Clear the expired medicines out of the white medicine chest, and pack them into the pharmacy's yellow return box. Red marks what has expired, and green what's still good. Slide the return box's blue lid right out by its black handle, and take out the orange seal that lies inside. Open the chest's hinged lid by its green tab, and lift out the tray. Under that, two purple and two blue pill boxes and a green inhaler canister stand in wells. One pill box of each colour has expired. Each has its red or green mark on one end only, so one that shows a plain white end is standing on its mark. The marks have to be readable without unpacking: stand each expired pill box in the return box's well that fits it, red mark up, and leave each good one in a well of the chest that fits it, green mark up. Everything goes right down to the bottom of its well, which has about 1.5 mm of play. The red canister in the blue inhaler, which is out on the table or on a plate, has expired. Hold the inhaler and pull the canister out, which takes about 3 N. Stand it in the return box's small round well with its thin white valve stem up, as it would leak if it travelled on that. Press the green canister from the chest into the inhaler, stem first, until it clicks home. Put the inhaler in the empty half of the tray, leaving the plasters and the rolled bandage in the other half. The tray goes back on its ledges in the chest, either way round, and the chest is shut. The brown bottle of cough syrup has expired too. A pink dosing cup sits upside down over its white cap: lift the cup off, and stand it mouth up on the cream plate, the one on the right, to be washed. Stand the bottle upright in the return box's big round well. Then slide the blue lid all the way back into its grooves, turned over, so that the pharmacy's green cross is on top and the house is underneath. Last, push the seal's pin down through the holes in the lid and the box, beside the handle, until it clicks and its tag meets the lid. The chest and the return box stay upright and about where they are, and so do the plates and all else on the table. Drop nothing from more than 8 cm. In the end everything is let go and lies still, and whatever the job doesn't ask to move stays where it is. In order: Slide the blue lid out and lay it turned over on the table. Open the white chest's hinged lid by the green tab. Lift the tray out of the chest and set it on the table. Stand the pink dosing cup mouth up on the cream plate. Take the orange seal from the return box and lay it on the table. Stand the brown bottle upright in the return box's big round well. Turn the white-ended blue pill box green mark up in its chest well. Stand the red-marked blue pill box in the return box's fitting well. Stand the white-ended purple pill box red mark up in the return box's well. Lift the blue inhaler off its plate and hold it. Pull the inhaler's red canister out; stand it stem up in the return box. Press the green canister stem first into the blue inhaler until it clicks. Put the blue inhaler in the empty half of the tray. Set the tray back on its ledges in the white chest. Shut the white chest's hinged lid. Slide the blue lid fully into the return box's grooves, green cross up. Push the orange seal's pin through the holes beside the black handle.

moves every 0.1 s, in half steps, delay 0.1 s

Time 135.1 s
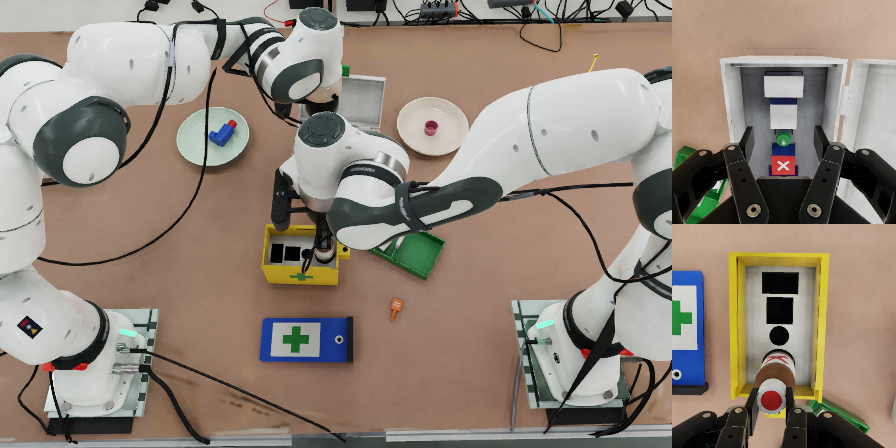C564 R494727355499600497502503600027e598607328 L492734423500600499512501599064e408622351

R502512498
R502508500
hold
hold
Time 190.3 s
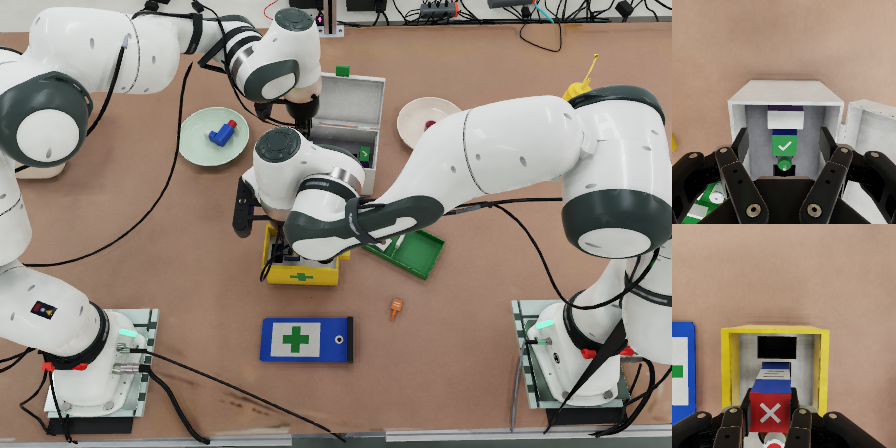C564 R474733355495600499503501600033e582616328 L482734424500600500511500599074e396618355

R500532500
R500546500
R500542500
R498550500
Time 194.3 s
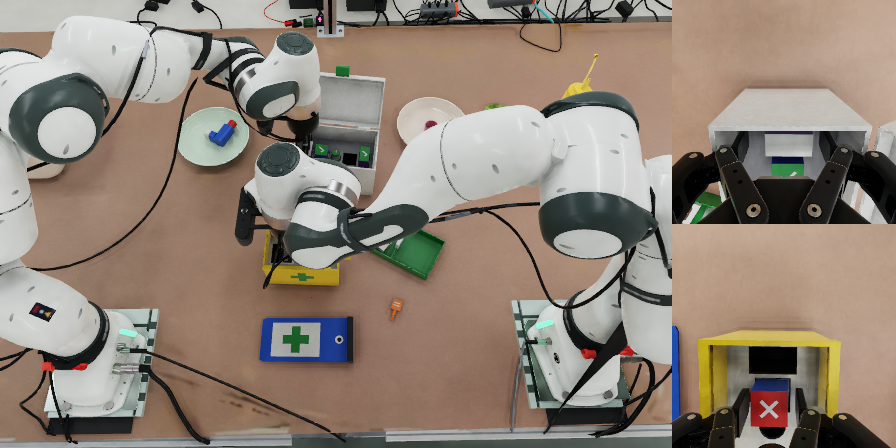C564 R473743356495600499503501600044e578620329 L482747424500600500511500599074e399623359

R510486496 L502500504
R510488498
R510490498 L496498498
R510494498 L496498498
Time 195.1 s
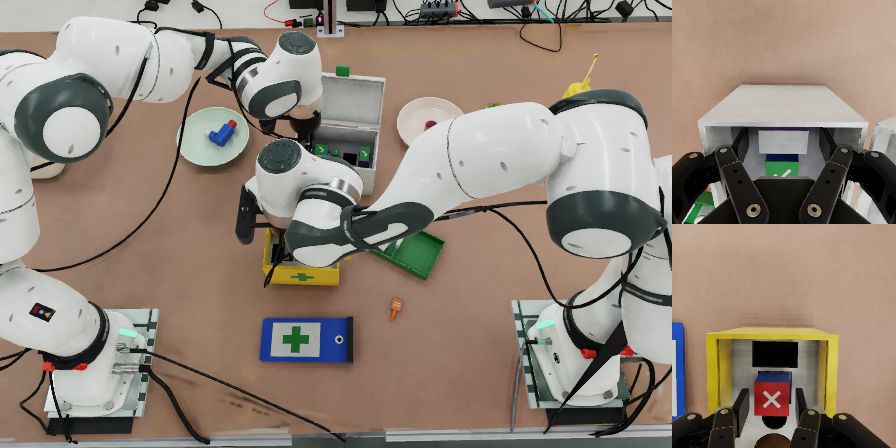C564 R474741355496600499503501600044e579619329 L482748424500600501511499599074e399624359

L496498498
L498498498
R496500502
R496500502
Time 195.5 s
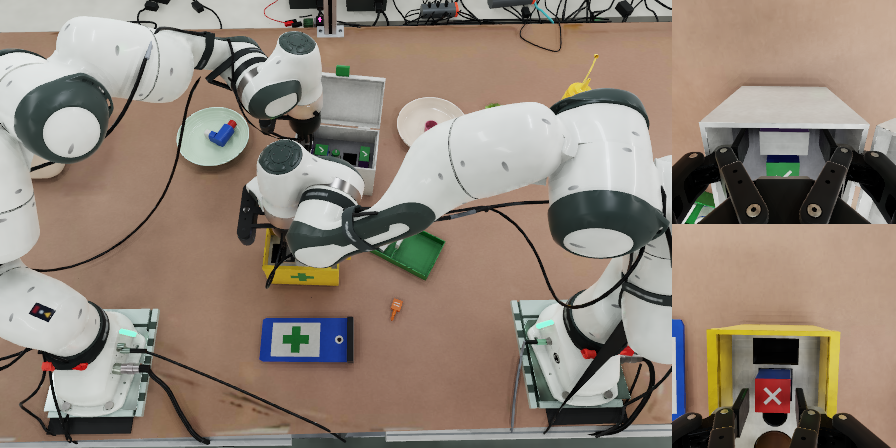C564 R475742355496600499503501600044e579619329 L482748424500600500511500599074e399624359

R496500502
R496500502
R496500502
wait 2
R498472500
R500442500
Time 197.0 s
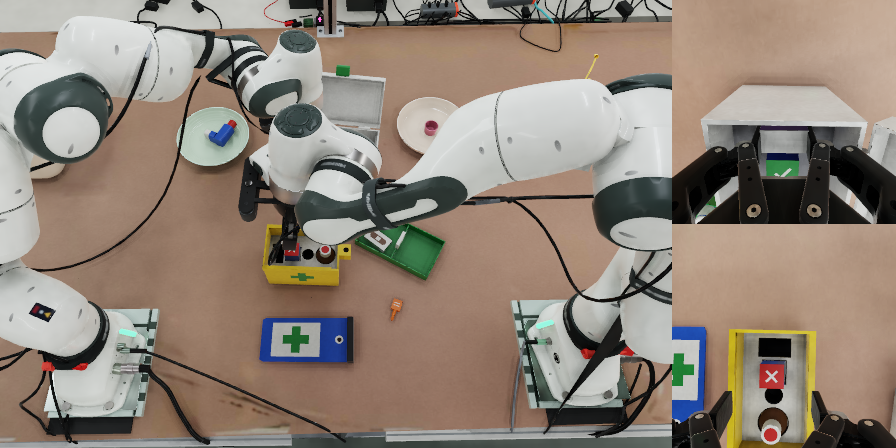C564 R476722358483598493500507600078e592610328 L482747424500600500511500599045e399624359

R565440517474488545500 L496498498
R563436515476488547500 L496480498
R561436515478488547500 L496464496
R557436519480490549500 L494446496
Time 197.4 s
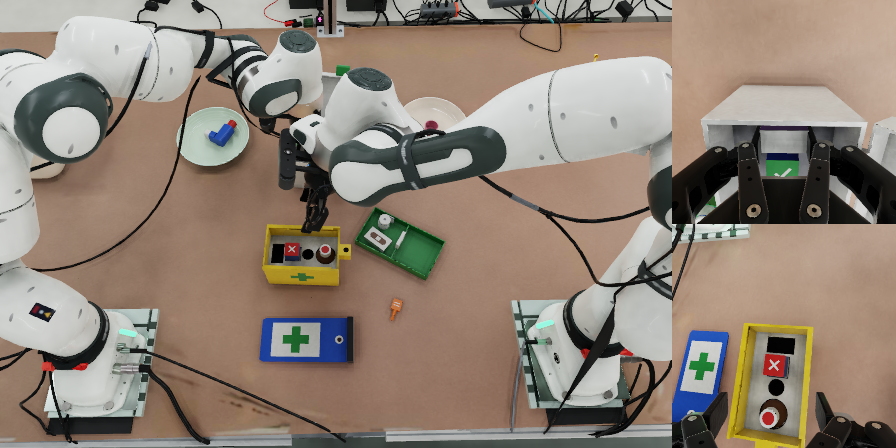C564 R485713362462590478491520598078e605604327 L482746424499600500511500599045e399623358

R553438524482492549500 L494432494
R553442534486494551500 L494426492
R552444540488496554500 L494426492
R550446546490498554500 L492416492
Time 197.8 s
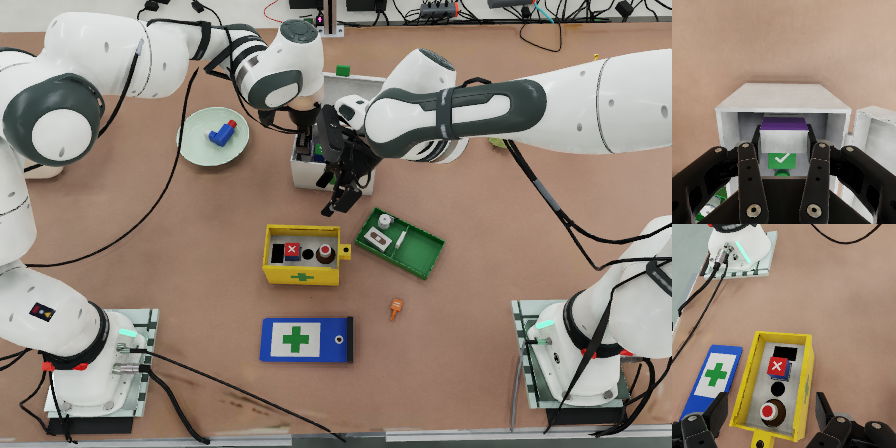C564 R495706370439574471483524596078e616600325 L482736424498600502511498599045e398620355

R548448552492500554500 L494406492
R530456537494500542500 L494424492496502496490
R522460537498502540500 L494420492494504496490
R516460539500502540500 L496416492494504496490
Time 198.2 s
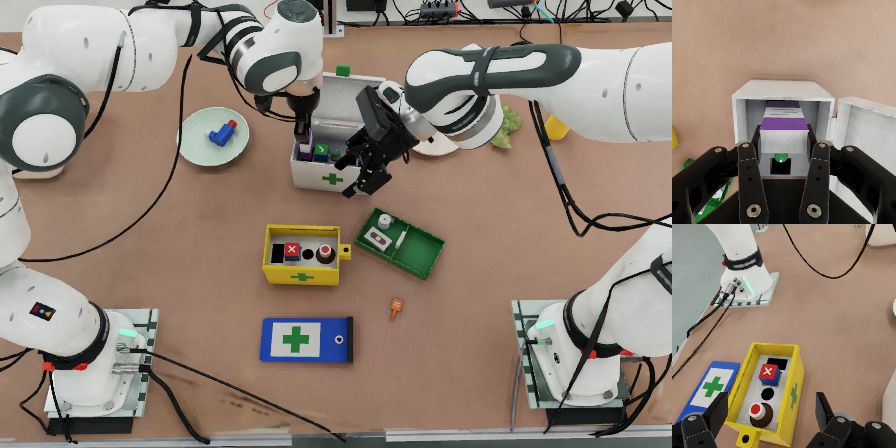C564 R501703377427562471481522596078e620599325 L481726425498600502510498600045e396616352

R516462543500504540500 L498414492494504496490
R523462559504508546500 L500414490494504494490
R529462573506512550500 L501418488494504490490
R521464563506510542500 L501438488494504490490
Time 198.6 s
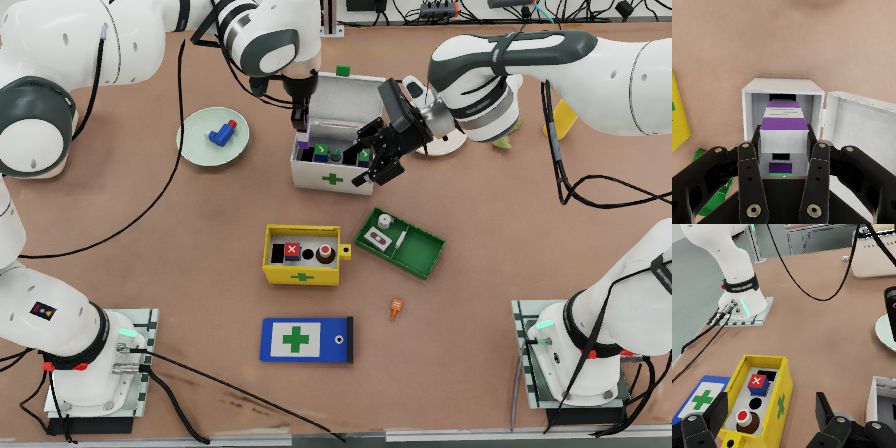C564 R506701384416549475481518597078e622599326 L481714424498600501510499600045e395613348

R523466569506512542500 L495452484491504484490
R519466577508514544500 L493462480487504477490
R511472567508512540500 L491474482489504479490
R517478579510514540500 L481472475487504471490
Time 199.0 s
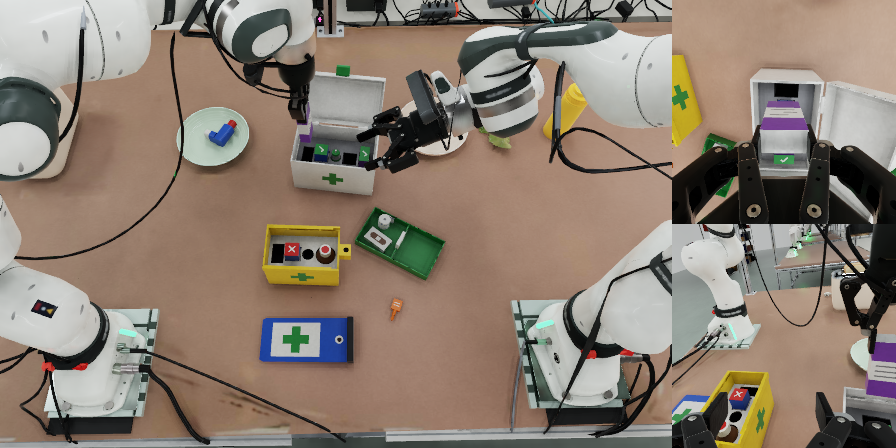C564 R512699392408534481485512598078e623600328 L481707424506600497510502599045e392611346

R520480589512516545500 L479468467486504463490
R512480581510514538500 L479470469490504466490
R518482589510516540500 L471466471490502462490
R522480595512520543500 L473462467490502458490
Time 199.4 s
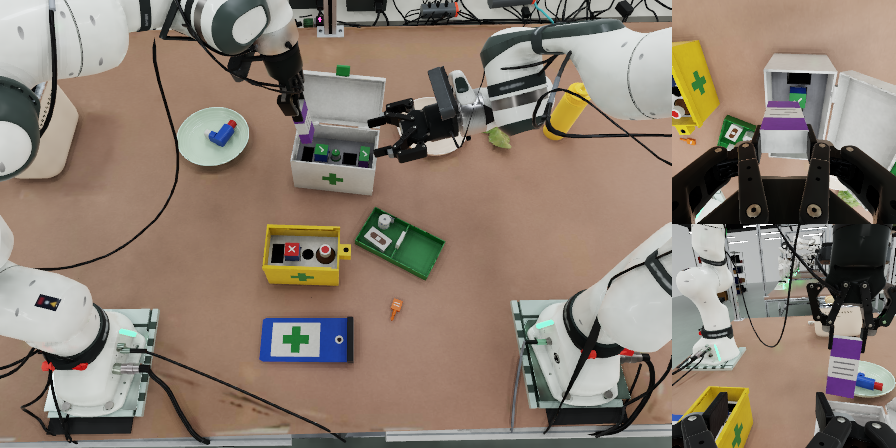C564 R516698401403520488489508599078e622601333 L480703420521597487513510599045e387608342

R512478593514520541500 L476460465488500449490
R506482586512518535500 L471460469490498448490
R481484565511512525500 L471466475492496448490
R462482552509508518500 L475470479496494448490
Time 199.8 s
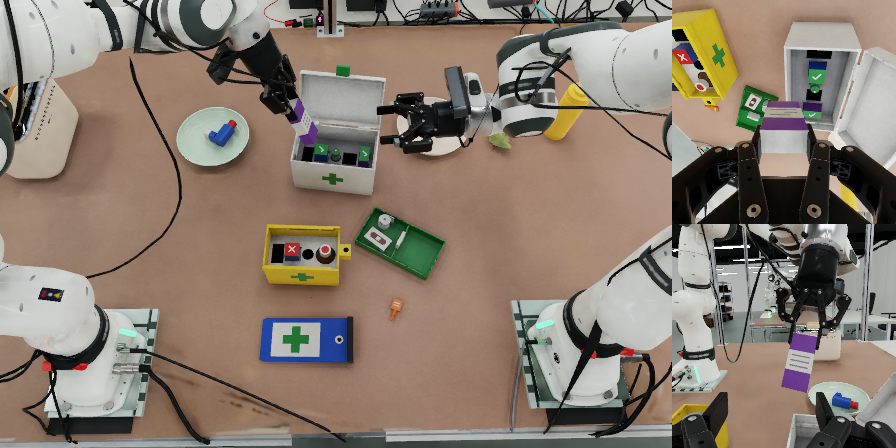C564 R520698408400506496496505600078e619603338 L478696415546586477517517597045e383604336

R460480544509506512500 L481478481498492448490
R466480539510506510500 L485482483500490446490
R474482535510506510500 L489488487502486446490
R480484535510506510500 L488492493504484448490
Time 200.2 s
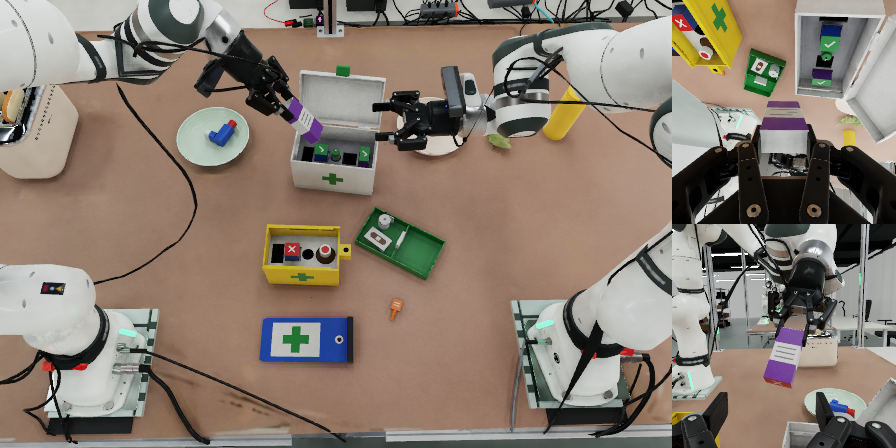C564 R517697410400504496496504600078e617604340 L479693412571566475519515597045e380602332

R483486533510506508500 L492498500506482448490
R483486533510506508500 L494500504508480450490
R485488527506504508500 L496502506510478450490
R489494518504500506500 L496504506510478450490
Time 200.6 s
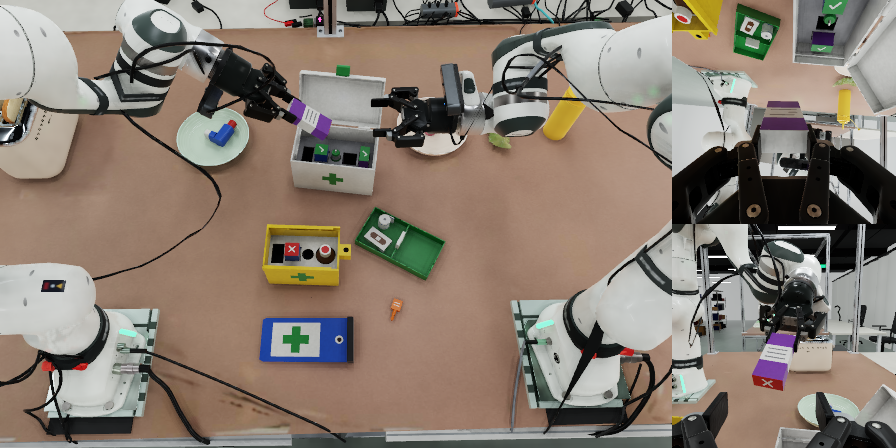C564 R515695413400501499499501600078e616604341 L481693412586547481516510598045e379602331

R494498510 L498506508508476448490
R498500506 L497508512508476448490
L497514516506476450490
R504496500 L499518520506476450490
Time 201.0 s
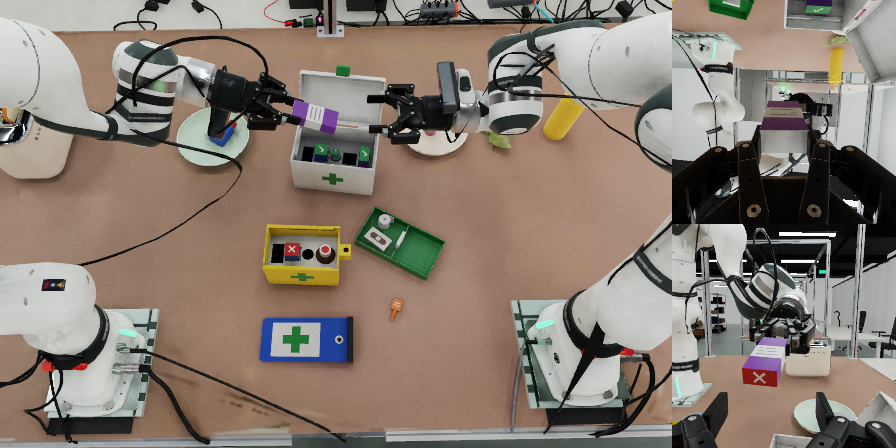C564 R514696414400500498498500600078e614605343 L483692411597523490509504600045e378602333

R506494498 L503518522506478456490
R506496498 L507520524506480464490
R504496496 L507518524503484476490
R504496496 L507514522503486486490
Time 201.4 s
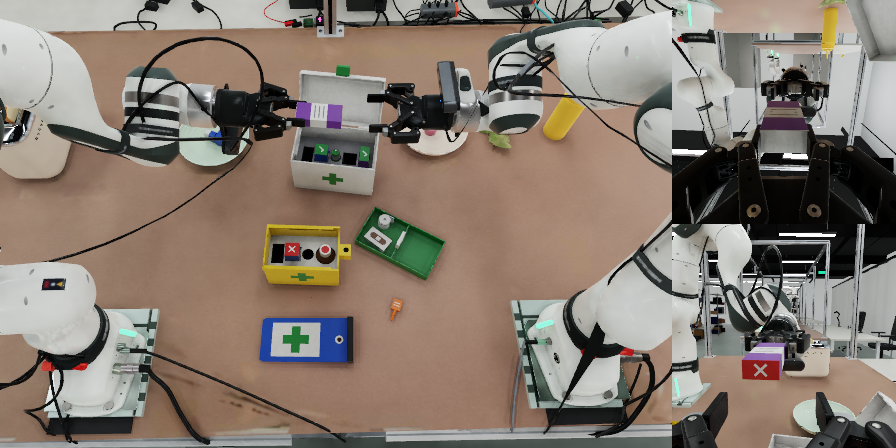C564 R514696415400500498498500600078e614605343 L485693411600503496504501600045e377604339

R502496494 L509510520502488492490
R502496494 L513508521502490496490
R502496494 L517506519502490498490
R502496494 L515510519502490498490
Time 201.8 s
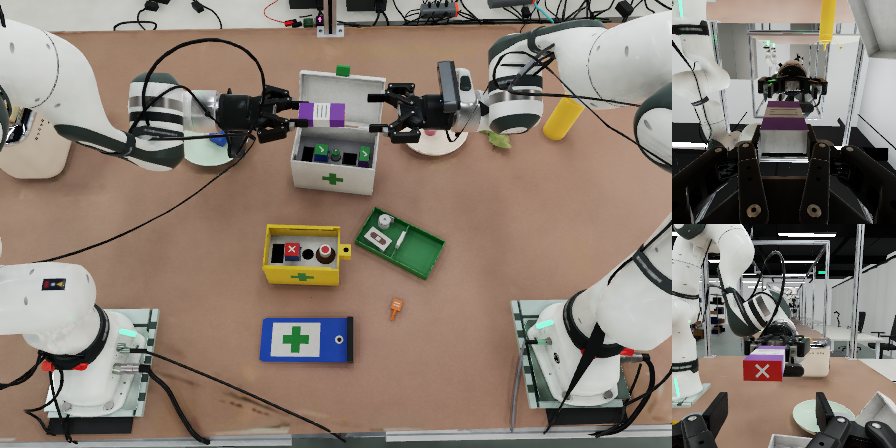C564 R514696415400500498498500600078e614605343 L487692411600500498502501600045e377605341

R502496494 L511512521502490498490
R502498494 L505516522502490500490
R502498494 L503518524502490500490
R502500494 L501518524502490500490
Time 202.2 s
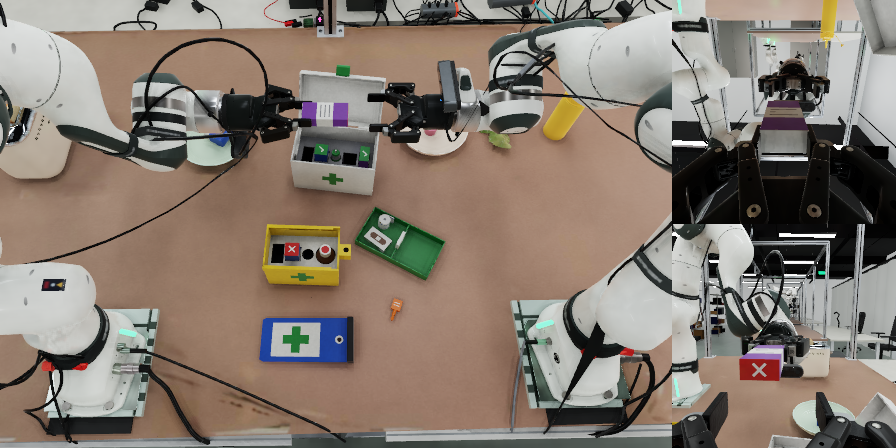C564 R514695414400499498498500600078e615605343 L488692411600500497503501600045e378606342

R502500496 L501518524502490500490
L501518520500492502490
L501512514
L502506508
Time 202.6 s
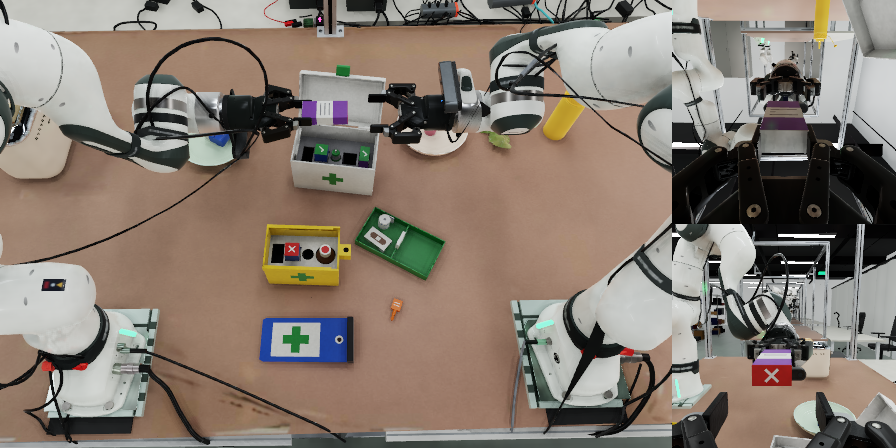C564 R515695414400499498498500600078e615605342 L488694413600500501499500600045e378606343

hold
hold
hold
hold
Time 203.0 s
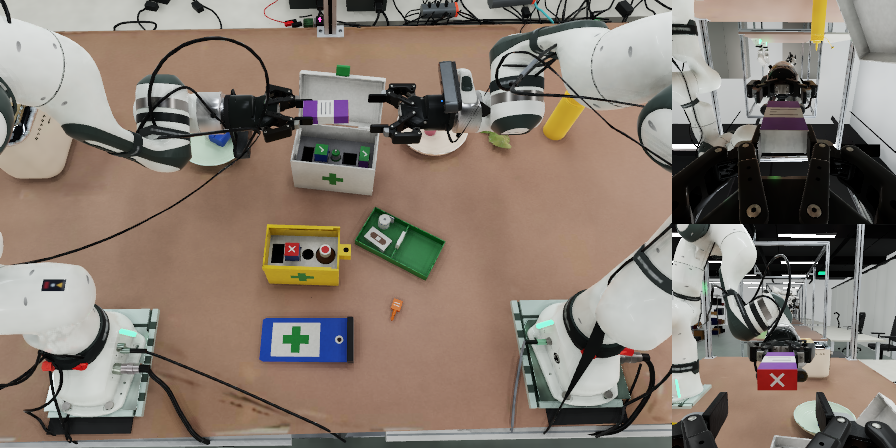C564 R515695414400499498498500600078e615605342 L488694414600500502498500600045e378607344

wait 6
R480500501502502496500
R460500502502502494500
R462498502
R452492508
R451490514502504500500
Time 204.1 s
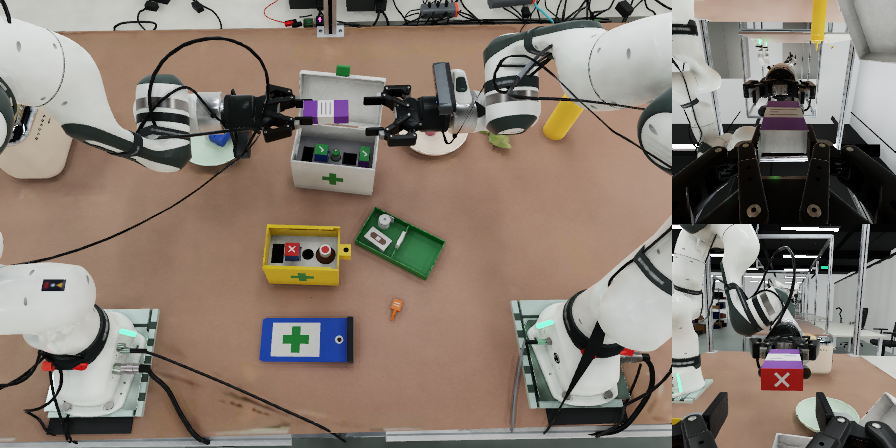C564 R511696412400503497497499600078e614605341 L488694414600500502498500600045e378607344

R453492516
R459496516
R461500516
R465502518
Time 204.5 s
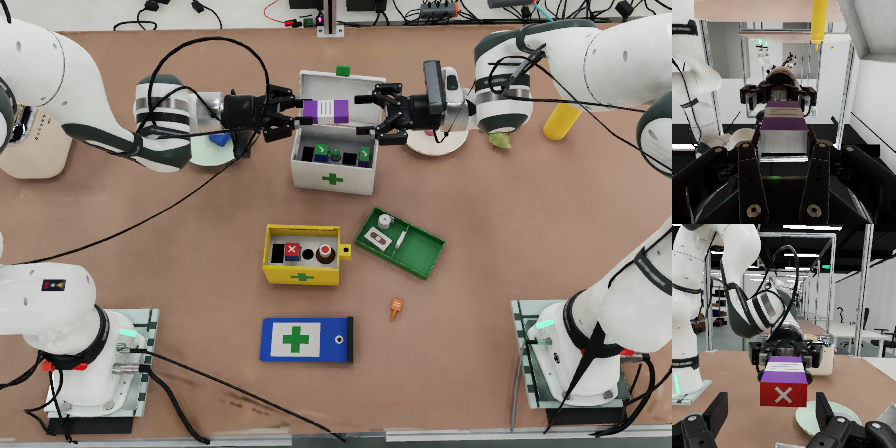C564 R506694412400503497497497600078e613605341 L488694414600500502498500600045e378607344

R465506518
R463508520
R463510520
R463510520
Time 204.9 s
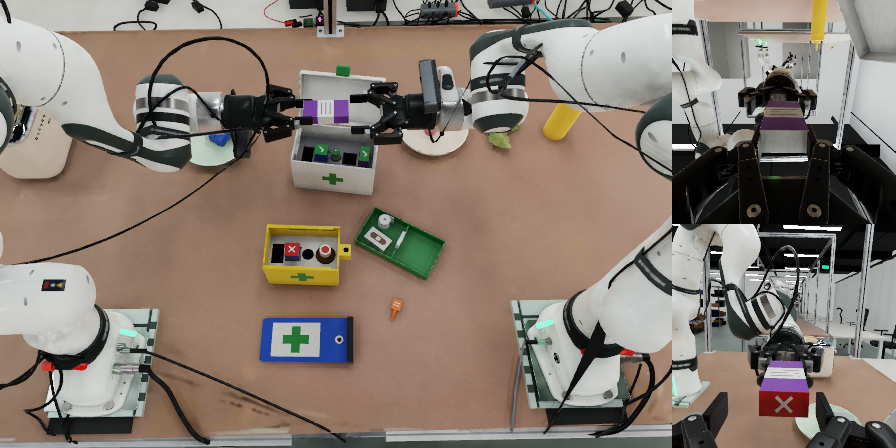C564 R504693412400503497497497600078e612605341 L488694414600500502498500600045e378607344

R469512521
R473512519
R479510519
R481510519
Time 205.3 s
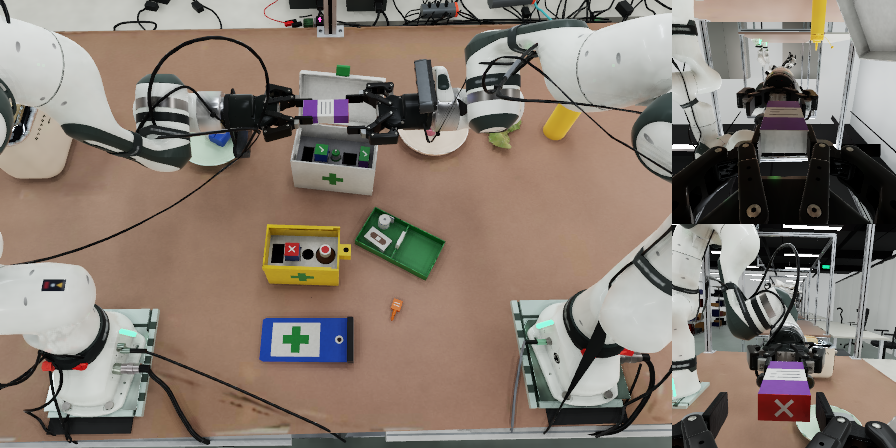C564 R502694412400503497497497600078e612605341 L488694414600500502498500600045e378606343

R481510519
R481510519
R483510517
R487508511
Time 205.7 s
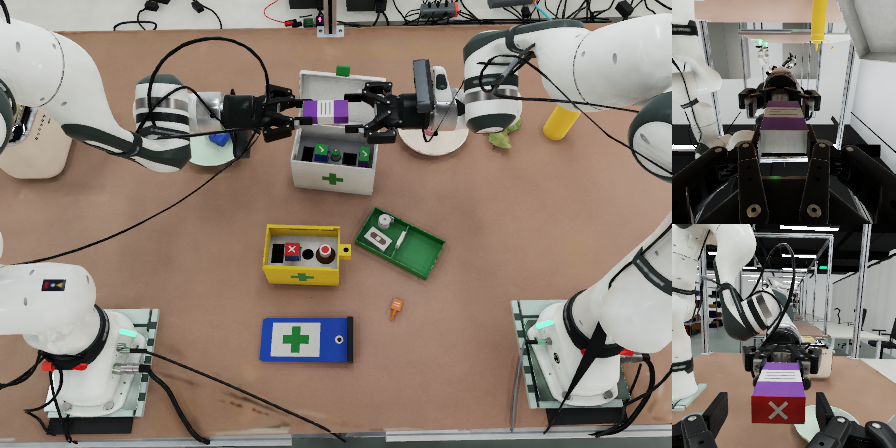C564 R500694413400502499499498600078e610606342 L488694414600500502498500600045e378606343

R494504508
R500500504
R504496502
R504494500
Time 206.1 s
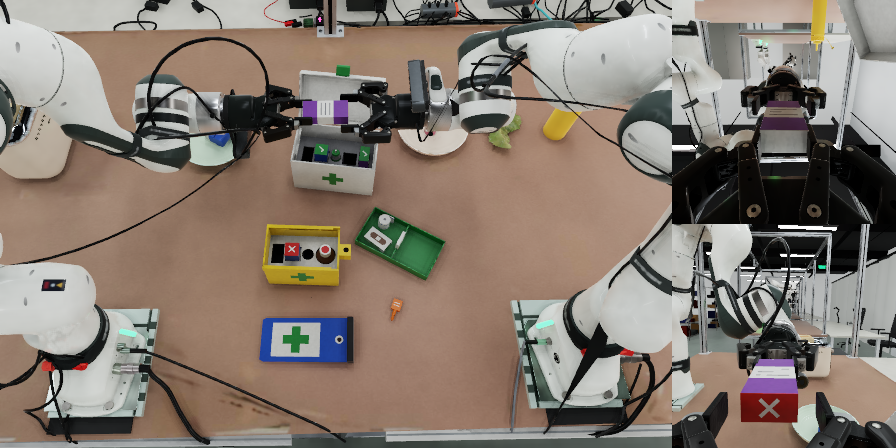C564 R499695414400502499499498600078e609607343 L488694414600500502498500600045e378606343

R506496500
R504496498
R504496498
R502496496
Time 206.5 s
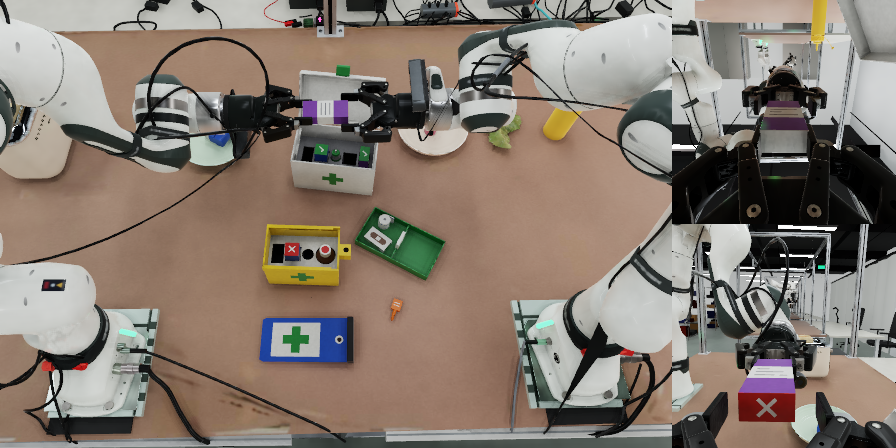C564 R500695415400502499499498600078e609607343 L488694414600500502498500600045e378606343

R502496496
R502496496
R502496496
R502496496500500500460
R502496496500500500460
R504496496500500500460
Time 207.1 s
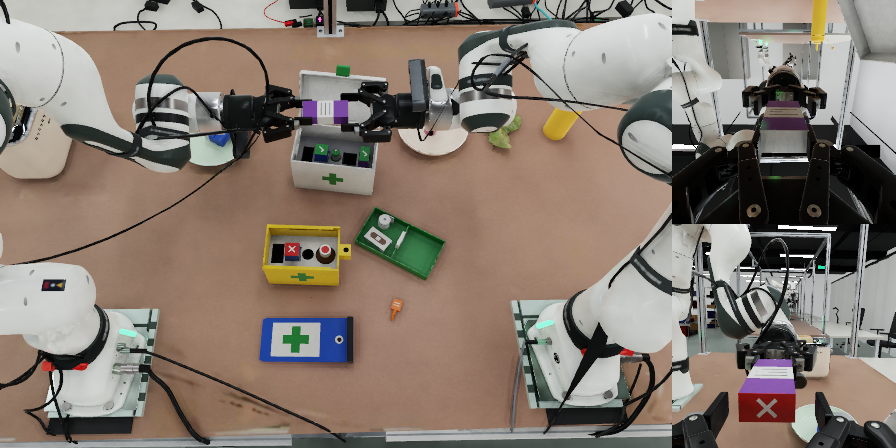C564 R500695415400502499499498600060e609607343 L488694414600500502498500600045e378606343

R504498496500500500460
R504498498500500498460
R504500498500500498460
R504500498500500498460 L502500496
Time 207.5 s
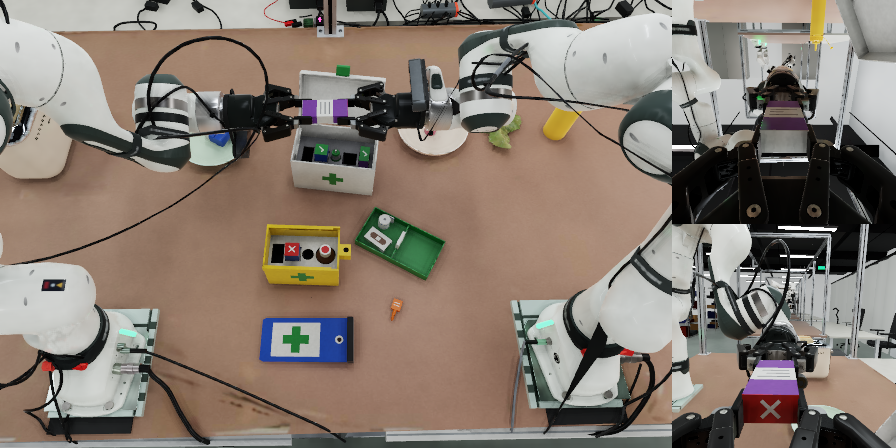C564 R500695414400502499499498600045e609607343 L488694414600500502498500600045e378606343

R504500498
hold
hold
hold
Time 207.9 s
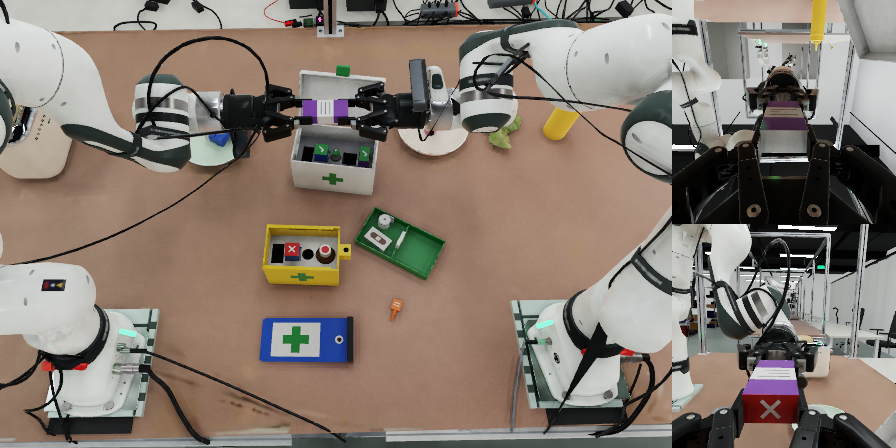C564 R500695414400503499499498600045e610606343 L488694414600500502498500600045e378606343

L500502500502502500529
L500502500502502500529
L500502500502500500529
L500502500502500500522
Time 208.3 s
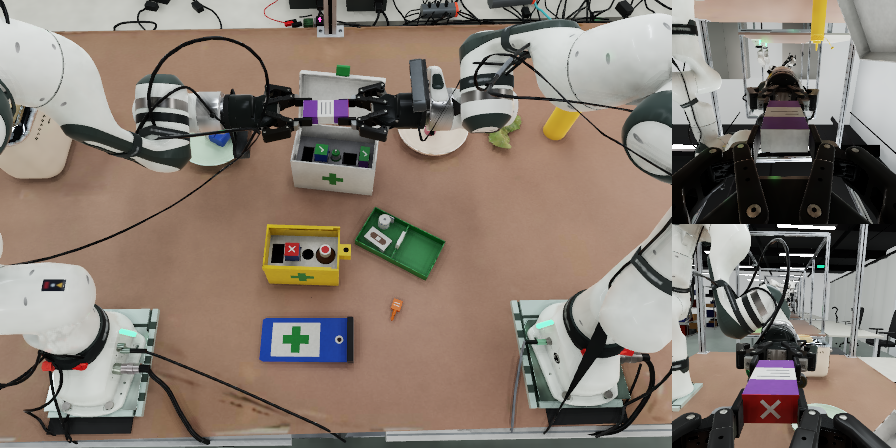C564 R500695415400503500500498600045e610606342 L488694414600500502498500600069e378606343

L500502500502500500509
R498502496
R496502496
R496500496
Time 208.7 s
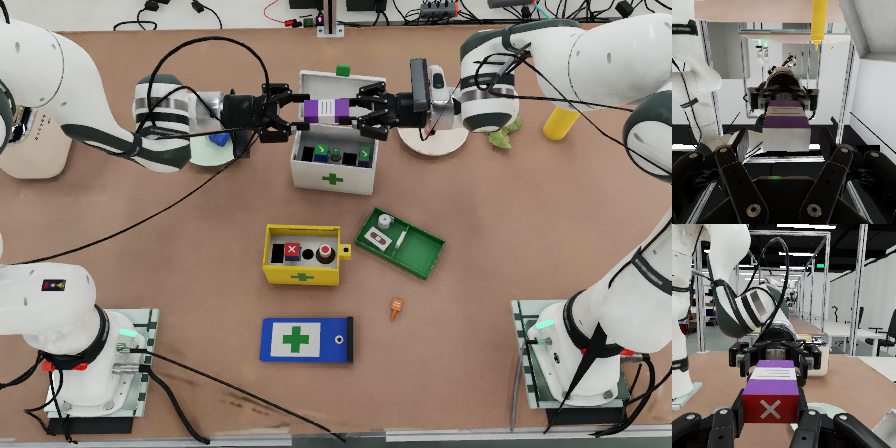C564 R500695414400503500500498600045e610606342 L488694414600500502498500600074e378606343

R496500498
hold
hold
hold
R510500498 L474502499
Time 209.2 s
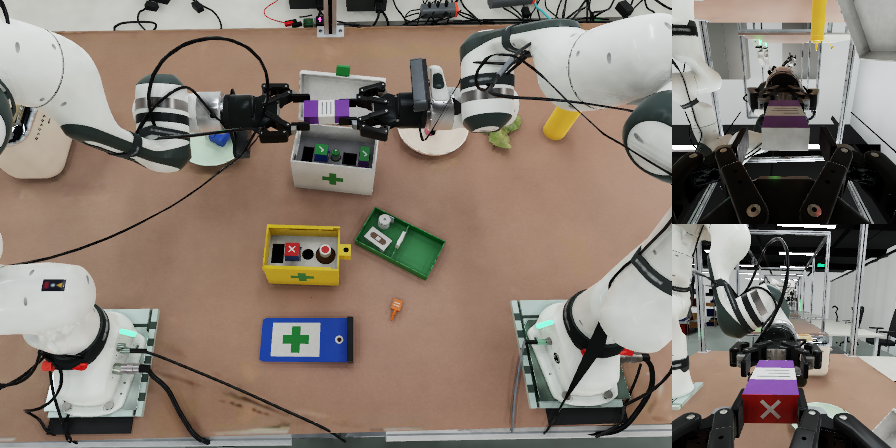C564 R500695414400503499499498600045e610606342 L488694414600500502498500600074e378606343

R524498497 L448502500
R524496493498496494490 L422502501
R521494489497492488490 L404498502502502500500
R509488480495488478490 L410502506508502504510
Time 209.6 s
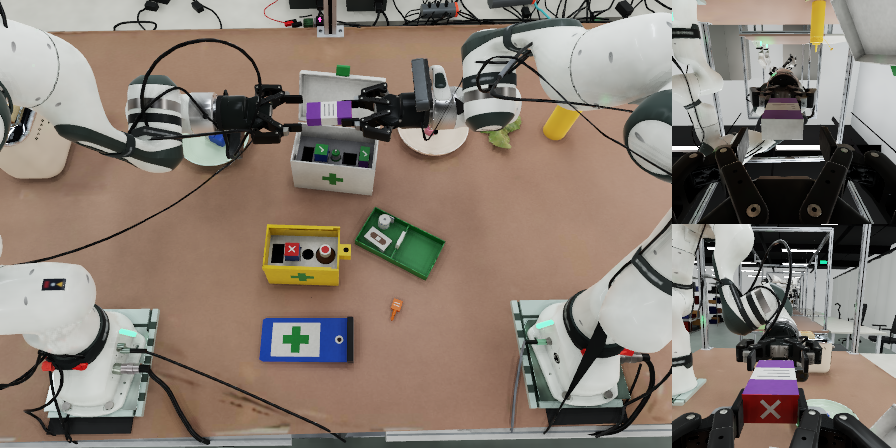C564 R502696413400506496496499600045e611605342 L481696414600501501499499600074e376606342

R501486476495484468490 L425506513514504511510
R493482476496482460490 L441516521525506517510
R485478475496482458490 L451524532533510521500
R481480477496482456490 L454532546539512526500
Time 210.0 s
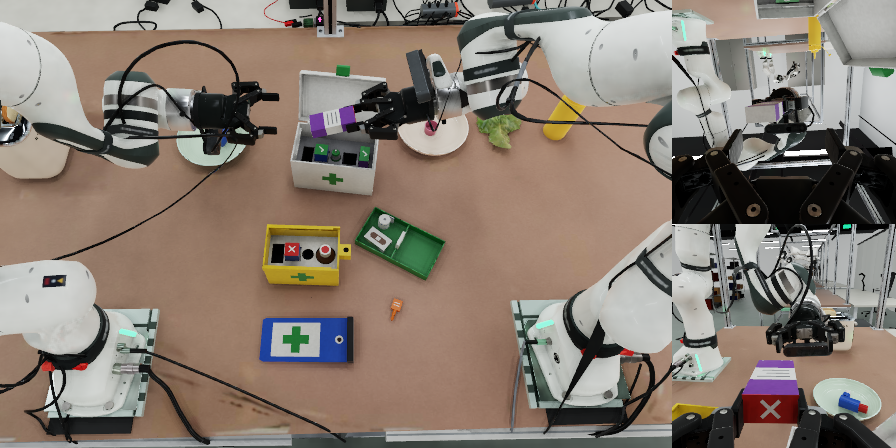C564 R503694407405527483484506599045e615603337 L469700416599510497504486599084e374605341

R479484477496484456490 L455538558543514528500
R479488479496484454490 L457542566543516528500
R479492479496484456490 L459546568543518526500
R475494477496484456490 L461552572541520524500
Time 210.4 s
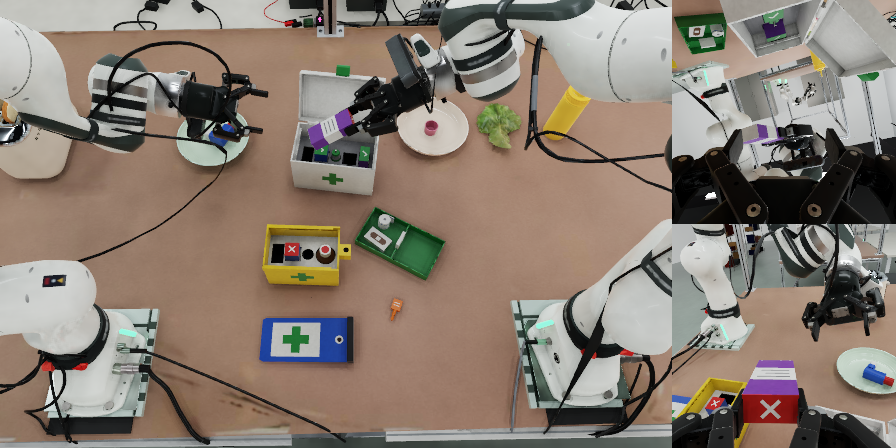C564 R502692402418549472476514596045e616602334 L461704422596527493517466592084e373606342

R471496475498486454490 L463558574541522524500
R463500468500488454490 L463562576539524524500
R454502462502490454490 L465564577539526522500
R444510453504494452490 L467564575539526522500
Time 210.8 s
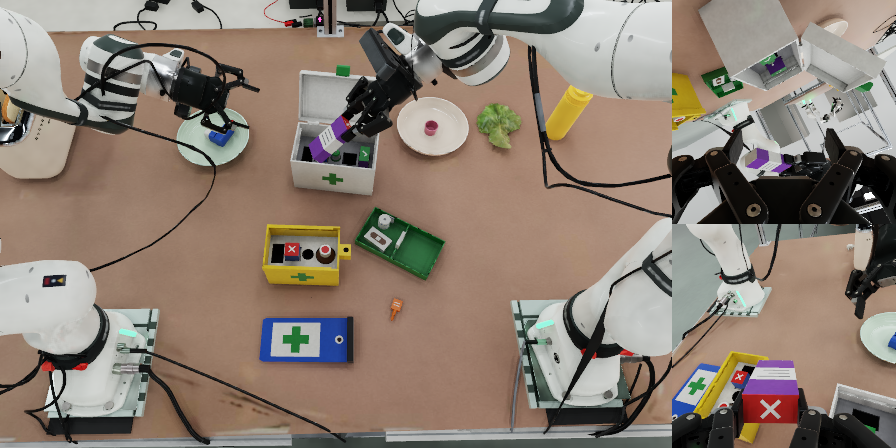C564 R500691396433566466473521594045e615602332 L454710428591541488532452582084e372607346

R436516447506498452490 L467562573539528522500
R428524445510502454490 L469558567537528522500
R422532445512504456490 L471554561535526522500
R434530461509504468490 L480544551525520515500
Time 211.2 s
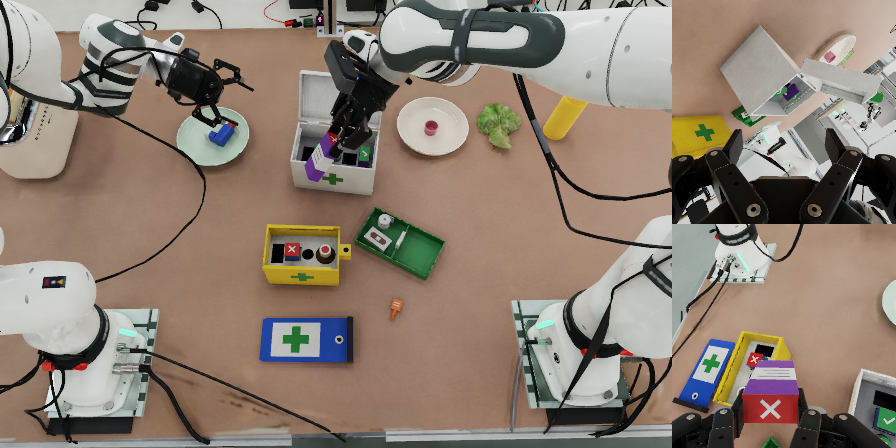C564 R494692386453583469479524595045e612602331 L448717435583554485550443565084e371610350

R432534463511506472490 L482540545523518515500
R432536463513508473490 L478542541525520517500
R434534463513508475490 L480540539523518517500
R424534453513508475490 L480538539523518517500
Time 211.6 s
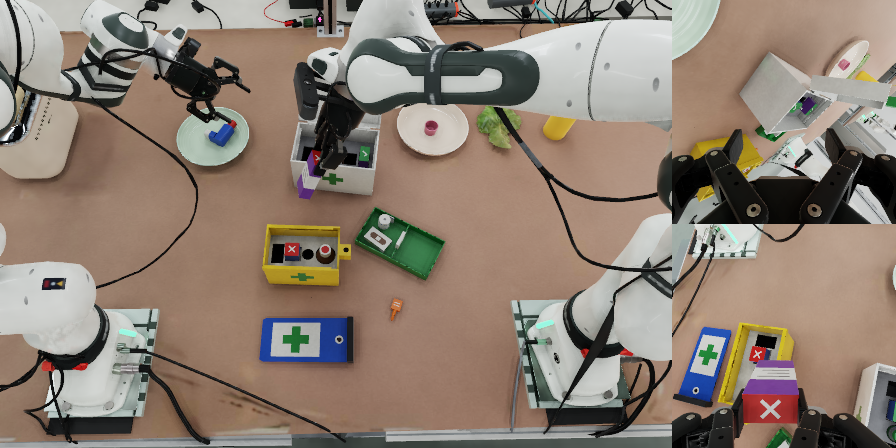C564 R488696378466591476486520597045e606604330 L444721438575564484561440552084e372611351

R420534446515508473490 L478538537523520517500
R424534451515508475490 L478536535523518517500
R420536446515508473490 L477536533523520519500
R422538443515508471490 L477534529523520519500
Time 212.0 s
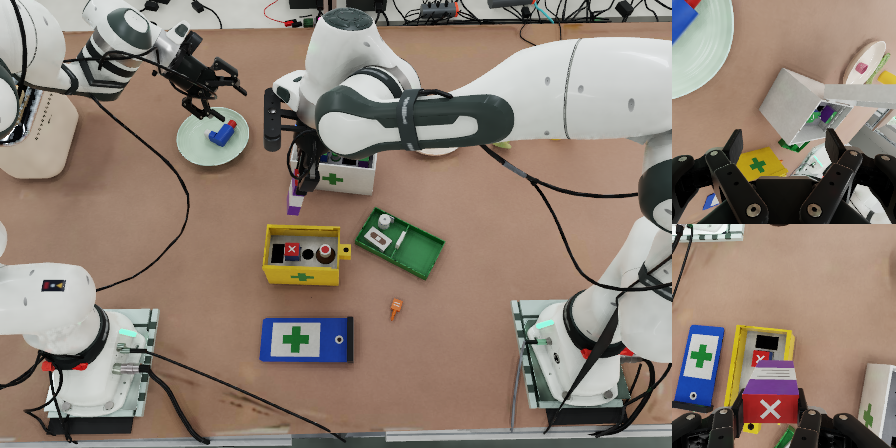C564 R479699369478597486494513599045e599606328 L440724440567573484572442538084e373611351

R428536447513508473490 L479530527523518519500
R426542445513508473490 L475530525525522521500
R426546445515508471490 L469530523527524525500
R438540459511506476490 L475522519521520519500
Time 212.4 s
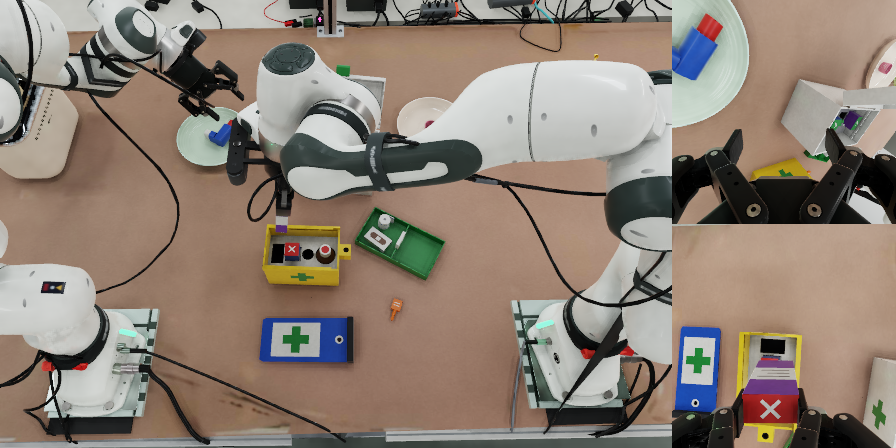C564 R472703360492600495500505600045e590611327 L436728442556581486582447522084e374611351

R447548470509504482490 L471520517521522521500
R459556482505502488490 L465520514523526525500
R472566493502500490490 L459522514525530531500
R480574495500500494490 L459522512527534531500
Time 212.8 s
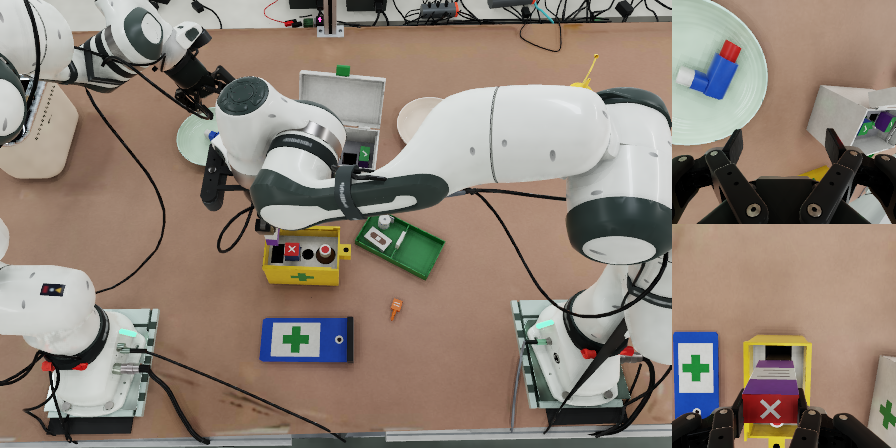C564 R467709356498600500503500600045e582616326 L431731443544589489590456505084e376611351

R484556495 L460522510525536533500
R482538497 L456524506525536533500
R482522495 L454526504523536533500
R482514495 L454526504521538533500
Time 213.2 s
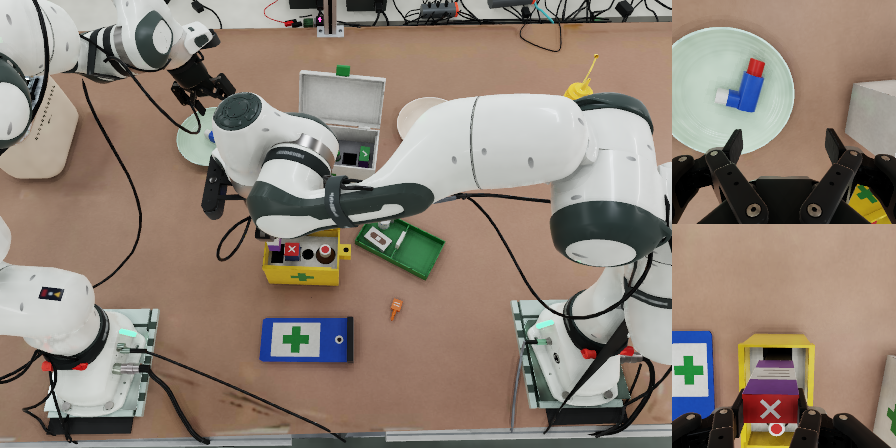C564 R467715356501600500504500600045e579618326 L424735445523597493595476480084e378611350

R484512495 L454524502517538533500
R484512495 L456522504515538533500
R484512495 L464532504513532529500
R486512495 L470542505511526523500
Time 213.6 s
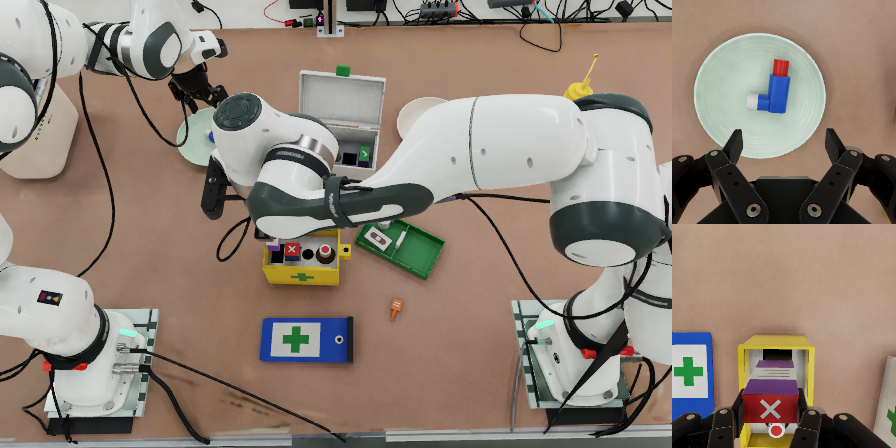C564 R466715356500600500503500600045e579619326 L419738445507600497592492462084e380611350

R490508498 L480556503507518514500
R494504500 L488566503504510508500
L494568506502506504500
L498560510
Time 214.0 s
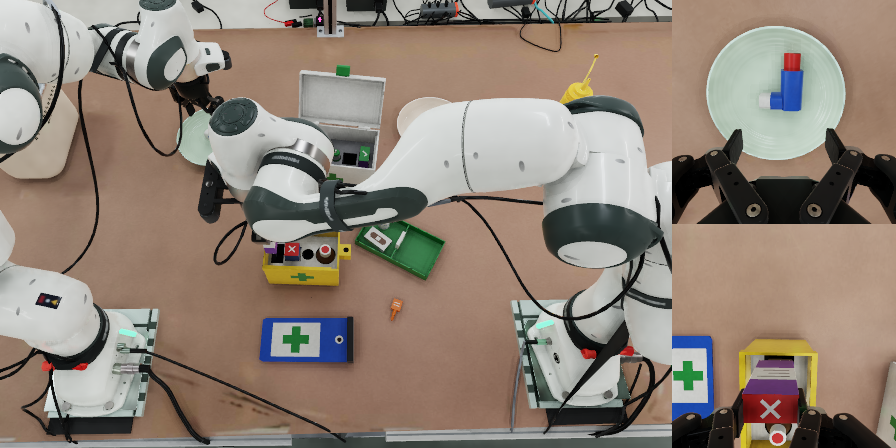C564 R464717355500600500503500600045e577620326 L416743444501600499589499455084e381611351

R502496500 L499554512
R504498500 L501548512
R504498500 L501542512
R506498500 L501540512
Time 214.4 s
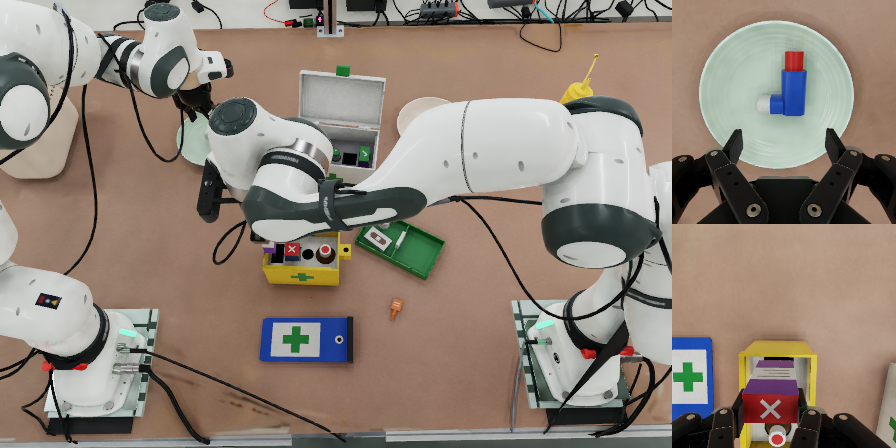C564 R464716355500600500503500600045e577620326 L416748444501600499589499455084e381613354

R506498500 L501540512
R506498500 L501542512
R504498500 L501542512
R504498500 L501536512
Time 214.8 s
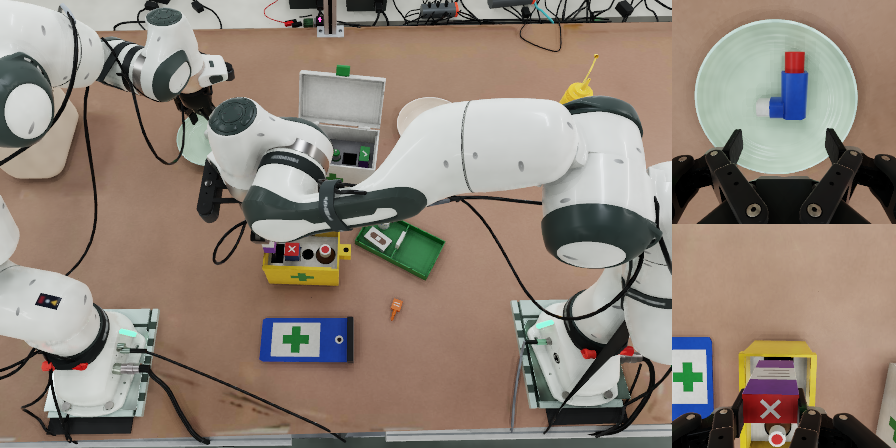C564 R464716356500600500503500600045e577620326 L416751444501600499589499454084e382614355

R504498500 L501530512
R504498498 L501524512
R504498498 L501520512
R504498498 L502518510
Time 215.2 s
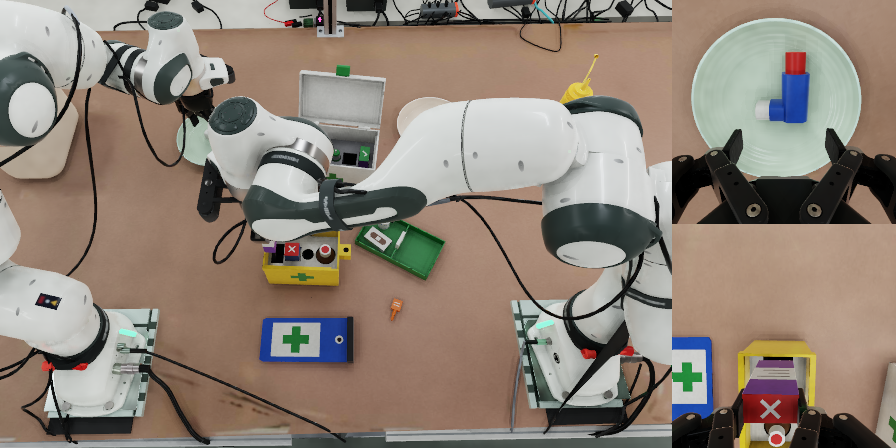C564 R464716356500600500503500600045e577620326 L416753445500600499589499454084e382615356

R504498498 L502514510
R504498498 L504508508
R504498498 L504502508
R504500498 L502498506
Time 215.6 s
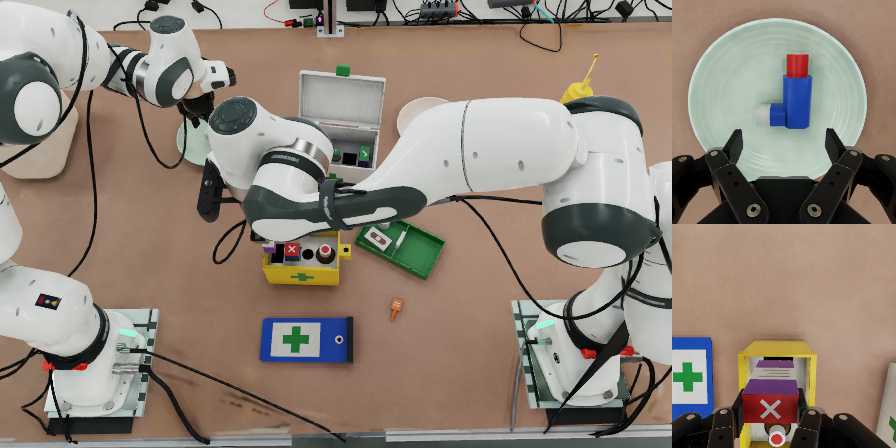C564 R464716356500600500503500600045e577620327 L416755445501600500589499454084e382616357

R504500500 L502496504
hold
hold
L498500496
